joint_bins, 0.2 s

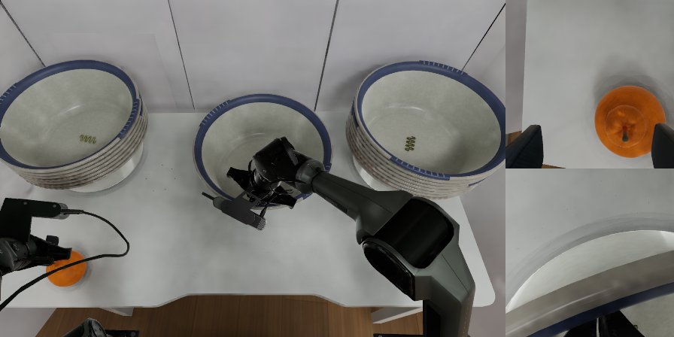R joints 41 120 -88 0 52 -112, 333 0 103, 16 8 -98, 41 90 14, 0. L joints 37 56 -29 1 35 39, 181 448 181, 37 33 -87, 5 -94 -34, 61. Camera -5 -2 804, 51 2 -86, 2 -100 -1

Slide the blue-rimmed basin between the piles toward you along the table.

135 119 142 128 124 128 0 123 117 122 128 134 136 153
